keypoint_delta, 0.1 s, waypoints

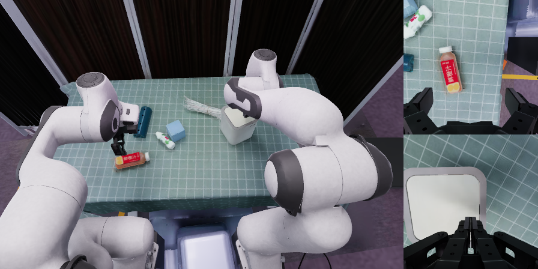R 188 873 601, -2 100 1, 44 2 -90, 2. L -284 802 425, 0 100 -2, 5 -2 -100, 85. Camera 1101, 0 87 50, 100 0 0

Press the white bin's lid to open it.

R499508508507500494503499502
